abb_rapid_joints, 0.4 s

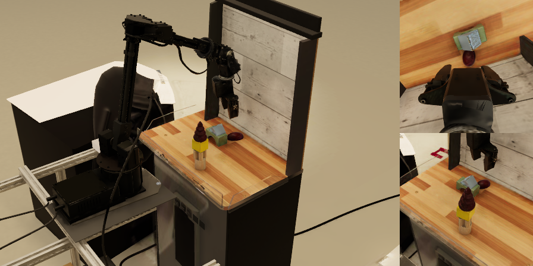R joints 8 14 12 -2 57 -151, 354 44 99, 12 -4 -99, 35 94 0, 45. Camera -432 -883 775, 51 68 -53, 80 -60 0
MoveAbsJ [8.2,14.3,12.3,-1.7,57.1,-151.2], vmax, fine, tool0;
g_MoveTo 45.1;

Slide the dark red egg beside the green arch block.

Stop;
